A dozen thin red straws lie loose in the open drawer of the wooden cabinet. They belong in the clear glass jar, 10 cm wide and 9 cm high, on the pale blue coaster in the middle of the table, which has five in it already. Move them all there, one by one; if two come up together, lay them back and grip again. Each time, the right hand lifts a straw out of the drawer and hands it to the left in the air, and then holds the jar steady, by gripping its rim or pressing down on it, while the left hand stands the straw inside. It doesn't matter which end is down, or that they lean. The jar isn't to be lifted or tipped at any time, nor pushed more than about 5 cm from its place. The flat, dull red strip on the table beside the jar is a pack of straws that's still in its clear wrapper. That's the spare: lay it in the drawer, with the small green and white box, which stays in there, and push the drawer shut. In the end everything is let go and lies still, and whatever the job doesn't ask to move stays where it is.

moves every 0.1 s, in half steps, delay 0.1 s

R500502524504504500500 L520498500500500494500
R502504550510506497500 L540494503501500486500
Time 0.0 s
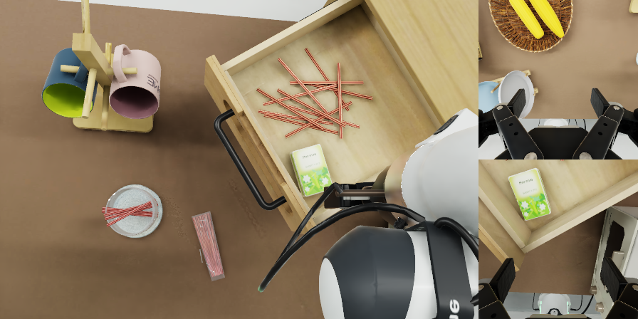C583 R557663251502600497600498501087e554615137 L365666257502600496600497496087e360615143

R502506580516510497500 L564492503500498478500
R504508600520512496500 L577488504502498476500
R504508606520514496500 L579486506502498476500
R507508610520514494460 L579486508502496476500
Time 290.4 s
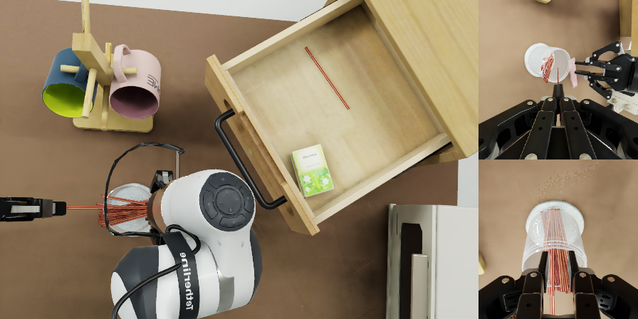C583 R477723246467594497500497400023e540619144 L445700248562579500579438501002e367614139

R498514506506498504500 L500500498
R499510508506500504500
R499508508506500504500
R499508508506500504500
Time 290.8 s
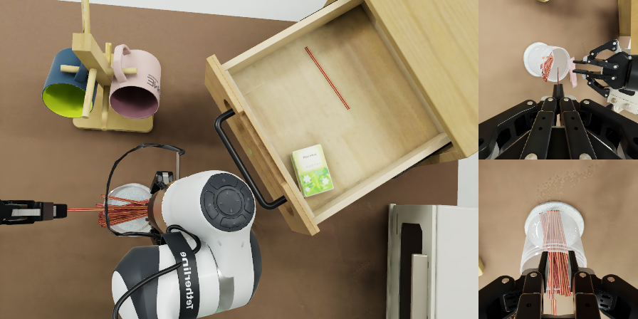C583 R477724246467594497501497400023e540619145 L445700247562578501578438501002e367614139

R499508508506500504500
R498506506
R500504502
hold
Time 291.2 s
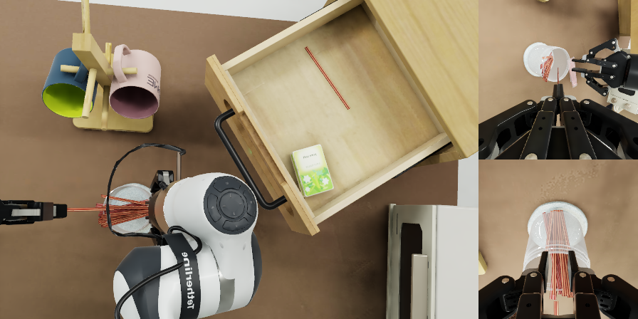C583 R477725247466594499501499400023e540619145 L445700247562578501578438501002e367614138

hold
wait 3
R502508496
R505516492
R507526487 L510516501
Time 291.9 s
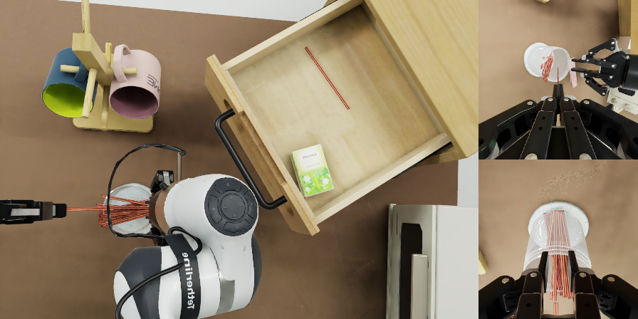C583 R477726247465594499501499400023e540619145 L445700247562578501578438501002e367614139

R509530485 L520534500
R507522489 L534560501
R505514492 L544580500
R503514492 L540574501
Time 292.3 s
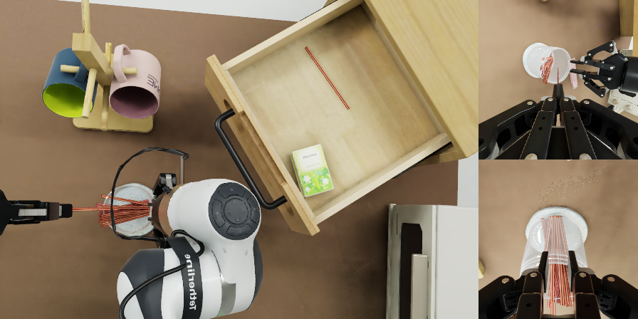C583 R478728246465594500500500400023e540619145 L448705247562578501578438501002e368615141

R503514492 L544576502
R503514490 L548578502
R503514490 L538558503
R503514490 L534552501
